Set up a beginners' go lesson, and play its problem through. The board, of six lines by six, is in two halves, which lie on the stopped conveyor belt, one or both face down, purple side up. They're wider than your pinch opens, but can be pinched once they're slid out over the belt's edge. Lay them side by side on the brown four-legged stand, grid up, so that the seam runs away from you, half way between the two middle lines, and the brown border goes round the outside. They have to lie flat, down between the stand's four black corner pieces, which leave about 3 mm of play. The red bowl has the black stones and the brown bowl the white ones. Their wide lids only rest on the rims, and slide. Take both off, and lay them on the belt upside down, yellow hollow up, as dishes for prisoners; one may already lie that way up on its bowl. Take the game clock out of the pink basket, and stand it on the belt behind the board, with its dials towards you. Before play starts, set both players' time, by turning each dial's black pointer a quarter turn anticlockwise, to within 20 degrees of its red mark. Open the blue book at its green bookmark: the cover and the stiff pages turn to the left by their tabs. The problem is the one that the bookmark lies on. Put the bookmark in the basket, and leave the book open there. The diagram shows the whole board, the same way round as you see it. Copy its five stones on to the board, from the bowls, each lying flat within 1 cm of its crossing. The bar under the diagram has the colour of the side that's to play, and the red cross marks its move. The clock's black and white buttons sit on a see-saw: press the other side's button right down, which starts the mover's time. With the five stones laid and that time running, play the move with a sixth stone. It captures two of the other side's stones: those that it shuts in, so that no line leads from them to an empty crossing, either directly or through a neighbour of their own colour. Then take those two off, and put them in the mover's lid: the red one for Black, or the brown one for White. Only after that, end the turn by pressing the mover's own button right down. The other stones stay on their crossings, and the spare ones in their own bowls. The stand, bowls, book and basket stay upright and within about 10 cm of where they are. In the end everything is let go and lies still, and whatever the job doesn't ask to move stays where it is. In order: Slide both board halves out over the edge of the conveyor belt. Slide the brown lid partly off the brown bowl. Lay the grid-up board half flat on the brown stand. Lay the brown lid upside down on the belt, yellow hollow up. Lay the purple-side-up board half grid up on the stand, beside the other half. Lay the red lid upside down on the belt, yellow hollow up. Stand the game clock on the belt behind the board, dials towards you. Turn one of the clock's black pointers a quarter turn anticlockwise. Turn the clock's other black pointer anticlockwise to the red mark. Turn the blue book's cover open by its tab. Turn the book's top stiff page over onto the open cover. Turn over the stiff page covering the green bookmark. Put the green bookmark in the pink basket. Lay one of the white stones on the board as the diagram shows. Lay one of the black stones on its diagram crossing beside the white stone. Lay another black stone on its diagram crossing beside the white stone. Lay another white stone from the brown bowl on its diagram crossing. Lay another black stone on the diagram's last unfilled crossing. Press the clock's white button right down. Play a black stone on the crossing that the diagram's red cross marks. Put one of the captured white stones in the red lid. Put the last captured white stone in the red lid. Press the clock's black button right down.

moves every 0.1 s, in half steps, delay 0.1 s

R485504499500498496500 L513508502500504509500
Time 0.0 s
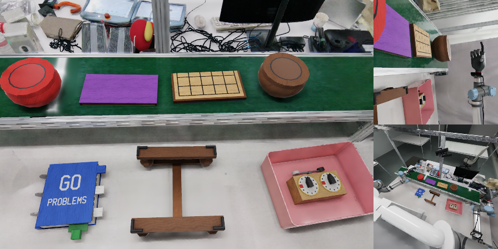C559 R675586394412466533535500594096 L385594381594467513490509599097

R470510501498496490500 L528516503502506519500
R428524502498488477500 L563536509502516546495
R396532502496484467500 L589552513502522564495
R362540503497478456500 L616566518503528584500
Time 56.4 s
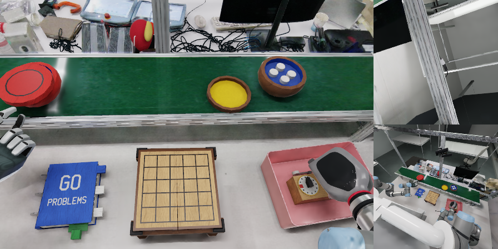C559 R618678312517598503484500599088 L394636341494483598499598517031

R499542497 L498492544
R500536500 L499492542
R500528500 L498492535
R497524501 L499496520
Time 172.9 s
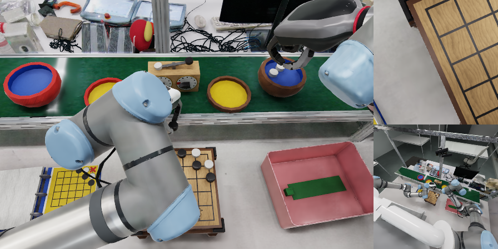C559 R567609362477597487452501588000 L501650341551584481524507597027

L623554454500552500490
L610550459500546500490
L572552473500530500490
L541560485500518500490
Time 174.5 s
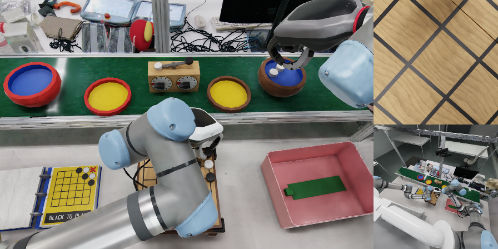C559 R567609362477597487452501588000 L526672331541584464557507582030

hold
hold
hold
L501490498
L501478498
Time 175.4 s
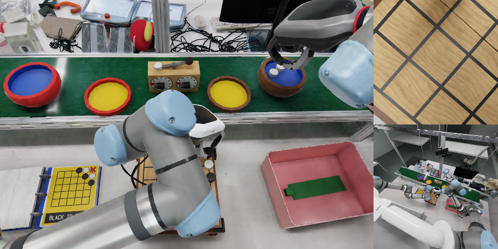C559 R567609362477597487452501588000 L526664329540584463559507581034

L500492451501520498512
L499502462500516500509
L500504482500506500507
L501502494500502500505
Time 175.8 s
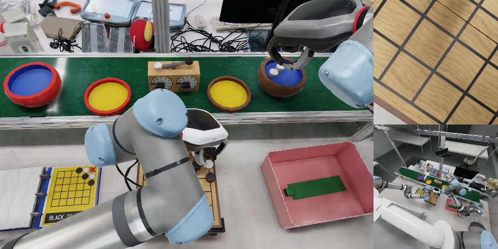C559 R567609362477597487452501588000 L526662322536584459567507574043

L500500500500500500505
L500500500500500500505
L500500500500500500505
L499500502500500500505
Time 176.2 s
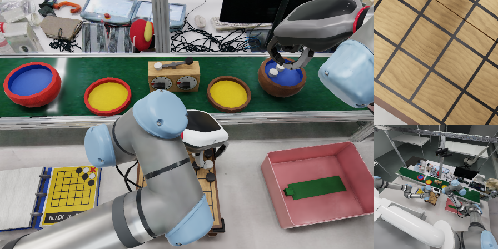C559 R567609362477597487452501588000 L526662321536584459567507574043

L500500500500500500505
L500500500500500500505
L499500502500500500505
L500500500500500500505
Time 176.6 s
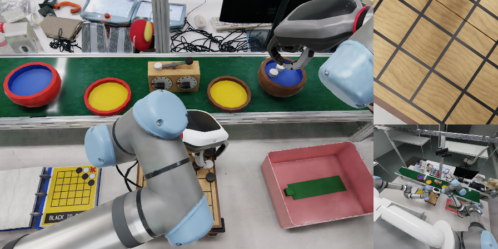C559 R567609362477597487452501588000 L526662321536584459567507574044

L500500500500500500505
L498500504500500500505
L500500500500500500505
L500500500500500500505
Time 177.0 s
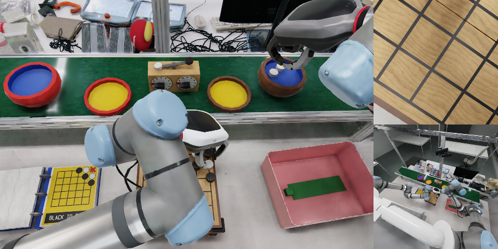C559 R567609362477597487452501588000 L526662321536584459567507573044

L499500502500500500505
L501500498500500500505
L501500498500500500505
hold
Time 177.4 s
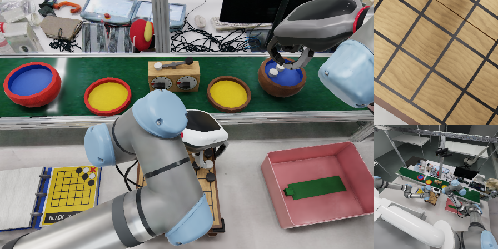C559 R567609362477597487452501588000 L526662321536584459567507574044

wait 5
L500502500
L500504500
L500506500
L499508502
L497508501
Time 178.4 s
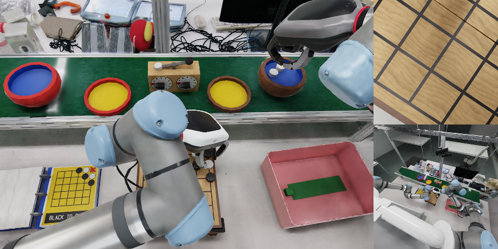C559 R567609362477597487452501588000 L527663321536584459567507574044

L497510501
L497510501
L499510502
L497510501
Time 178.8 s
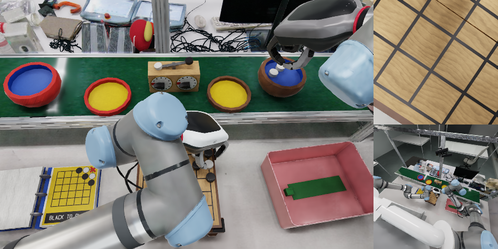C559 R567609362477597487452501588000 L527663321536584459567507574044

L497510501
L497510501
L499508502
L497510501
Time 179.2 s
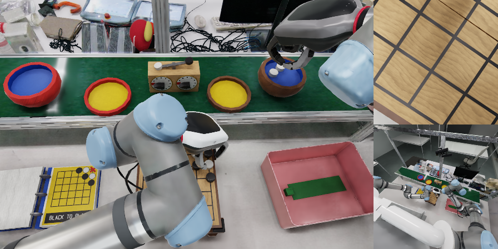C559 R567609362477597487452501588000 L526664321536584459567507574044

L497510501
L497510501
L499510502
L497510501
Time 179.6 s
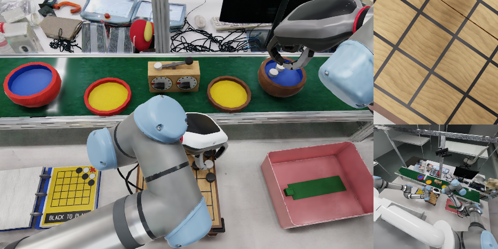C559 R567609362477597487452501588000 L526665321536584459567507574044

L497510501
L497508501
L499506502
L497508501
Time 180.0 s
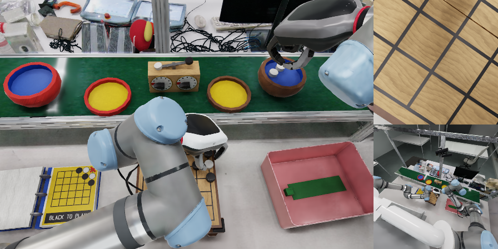C559 R567609362477597487452501588000 L526666321536584459567507574044

L497510501
L497510501
L499510502
L497510501
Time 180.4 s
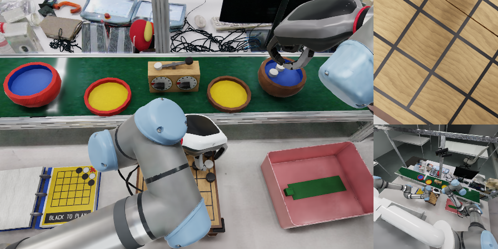C559 R567609362477597487452501588000 L526667321536584459567507574044

L497508501
L497508501
L499508502
L499508502
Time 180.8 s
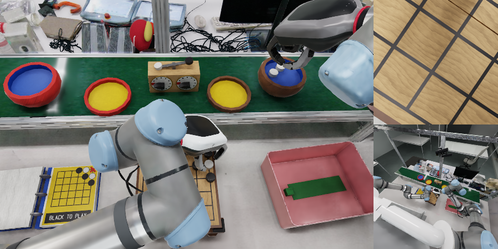C559 R567609362477597487452501588000 L526668321536584459567507574044

L497508501
L497508501
L497508501
L497510501
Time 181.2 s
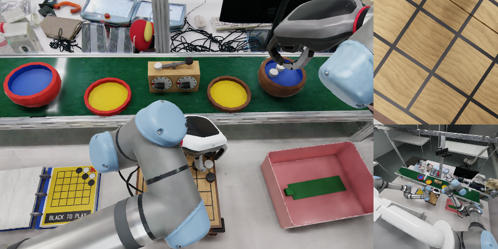C559 R567609362477597487452501588000 L526669321536584459567507574044

L497510501
L497510501
L497508501
L497508501
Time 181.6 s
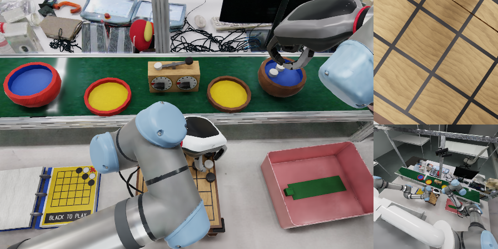C559 R567609362477597487452501588000 L526670321536584459567507574044

L497508501
L499508502
L499508502
L499506502
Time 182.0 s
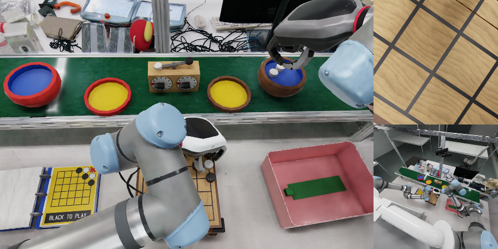C559 R567609362477597487452501588000 L526671321536584459567507574044

L498506499
L498506499
L500506500
L499504502
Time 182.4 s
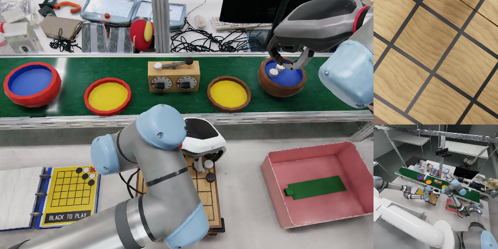C559 R567609362477597487452501588000 L526671321536584459567507574045

L499506502
L500504500
L499504502
hold
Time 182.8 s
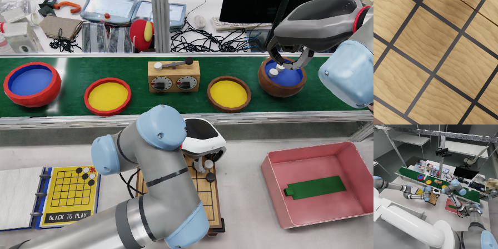C559 R567609362477597487452501588000 L526672321536584459567507574045

hold
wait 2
L500504500500500500487
L501506498500500500487
L501504498500500500461
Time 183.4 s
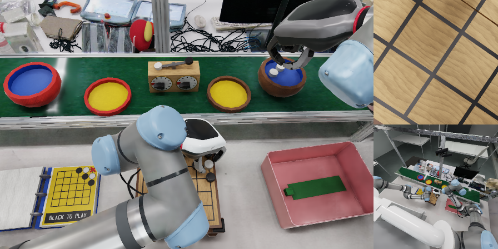C559 R567609362477597487452501588000 L527672321536584459567507574042

L499504497500500500467
L500502500500500500483
L500502500500500500483
L500502500500500500483
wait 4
L498486499
L498470499
L483442507
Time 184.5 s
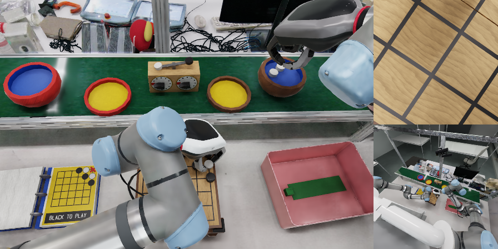C559 R567609362477597487452501588000 L526672321536584459567507574026

L471420521
L432414542500496500490
L404422557
L380428570500494500490
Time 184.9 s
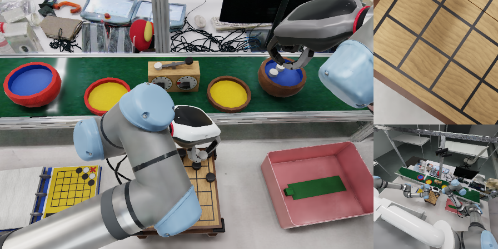C559 R567609362477597487452501588000 L518660325537584459567507574026

L375432572500494500490
L370438572500494500490
L369442573500494500490
L367452574501494498490
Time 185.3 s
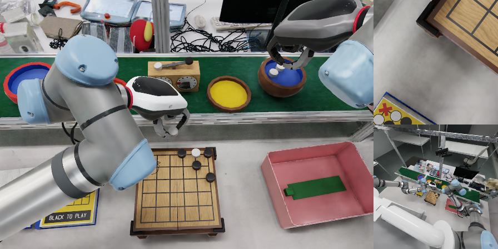C559 R567609362477597487452501588000 L496648338538584460564508576026

L366458576503494499490
L364470575503494499490
L363476577500494500490
L363486577500494500490
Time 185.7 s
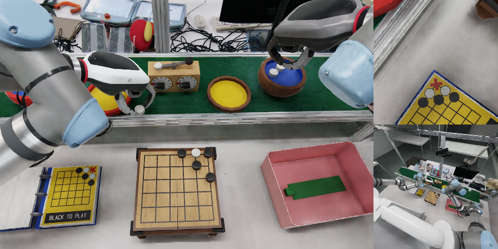C559 R567609362477597487452501588000 L471642351539584462561507579026

L360494578500494500490
L377500568
L392502560500494500490
L432524538
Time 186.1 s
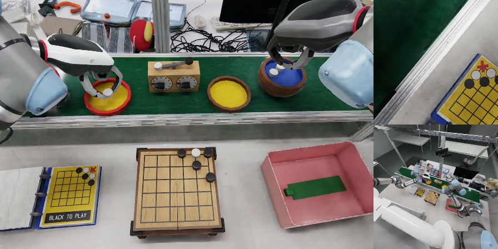C559 R567609362477597487452501588000 L448641364541584463559507581026

L460542522
L487548509
L496542503
L502530501
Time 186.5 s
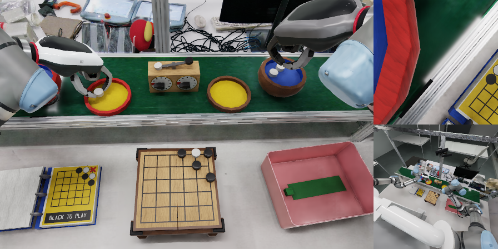C559 R567609362477597487452501588000 L440648369541584464557507582026

L501524498
L500512500500500500522
L500506500500500500522
L502500501500500500515
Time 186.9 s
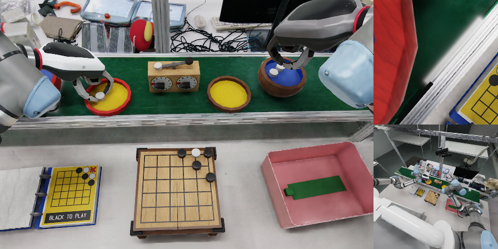C559 R567609362477597487452501588000 L440651368541584464557507582027

L502498501500500500506
L502498501500500500505
L502498501500500500505
L502498501500500500505
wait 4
L500484500
L500468500
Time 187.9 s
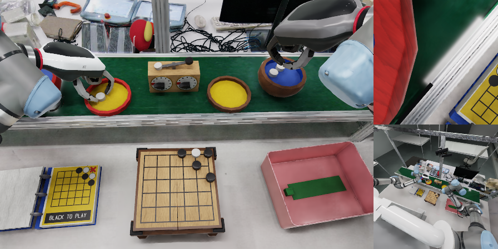C559 R567609362477597487452501588000 L441651369541584464557507582030

L513444493
L526432488
L567446469
L596468456
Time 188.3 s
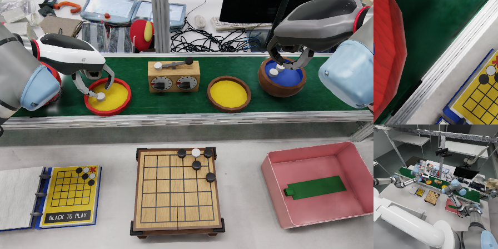C559 R567609362477597487452501588000 L444643367541584464557507582030

L627492438501500498506
L637500432501502498506
L643514428500502500508
L641522432500500500508
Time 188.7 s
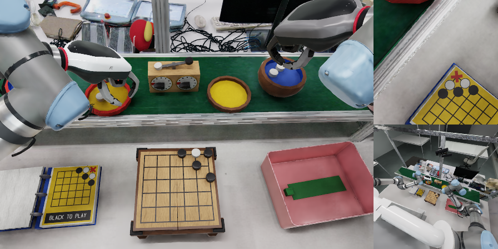C559 R567609362477597487452501588000 L466641356541584464557507582032

L639536433500500500509
L636546434500500500508
L633558435500500500507
L628566437500500500506
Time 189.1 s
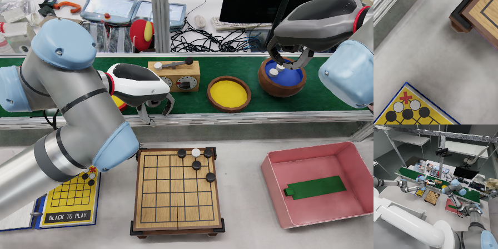C559 R567609362477597487452501588000 L491648344541584464557507582037

L616568442500500500505
L609566447500500500505
L579548463501500498505
L553532475501500498505
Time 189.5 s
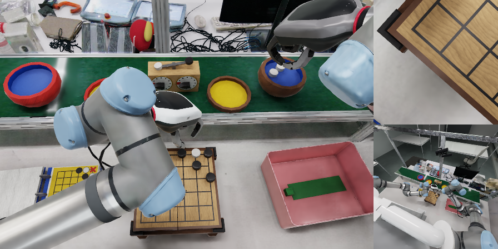C559 R567609362477597487452501588000 L511660334541584464557507582038

L521512488500500500505
L510506494500500500505
hold
hold
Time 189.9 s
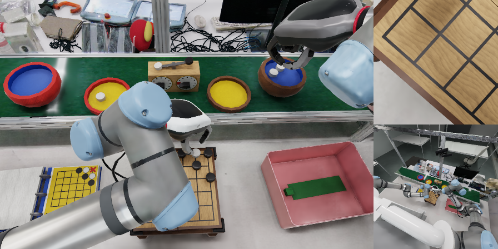C559 R567609362477597487452501588000 L516662332541584464557507582038

hold
hold
L500514500
L500526500
L500538500
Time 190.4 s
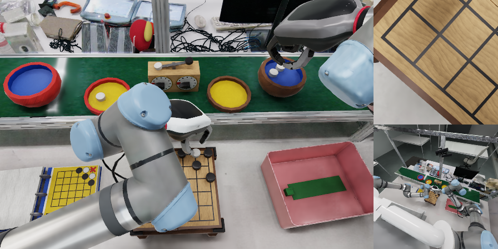C559 R567609362477597487452501588000 L516663331542584464557507582038

L498540499
L497536501
L497530501
L499524502
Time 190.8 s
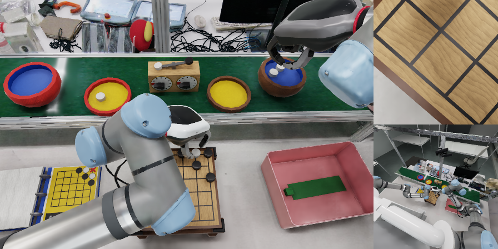C559 R567609362477597487452501588000 L516669331542584464557507582038

L500522500
L500514500499500502493
L499508497499500502493
L500504500500500500462
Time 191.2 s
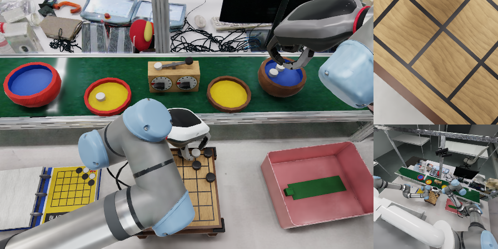C559 R567609362477597487452501588000 L516672332541584464557507582038

L501502498500500500465
L500502500500500500482
L498500499500500500481
L500500500500500500481
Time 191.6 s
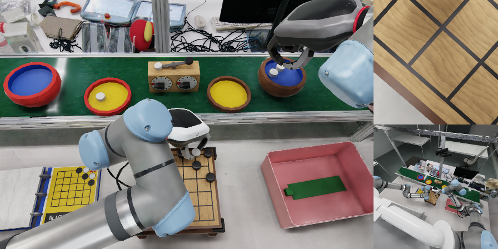C559 R567609362477597487452501588000 L516673331541584464557507582027

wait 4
L500486500
L500472500
L487442507500498500490
L475420519501496498490
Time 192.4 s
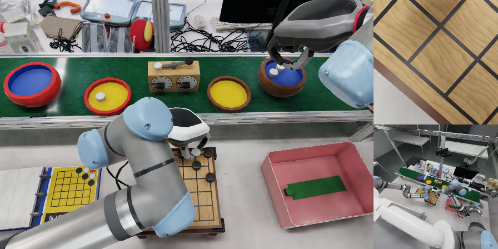C559 R567609362477597487452501588000 L516670331541584464557507582027

L440410539501490498490
L415414554501486498490
L392420564500482500490
L386424566500480500490
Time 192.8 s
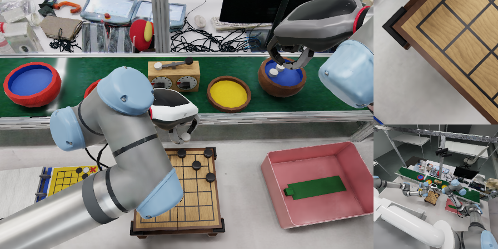C559 R567609362477597487452501588000 L505655338544584467552507585027

L380434570500478500490
L377442572500478500490
L371458574500478500490
L369466575500478500490
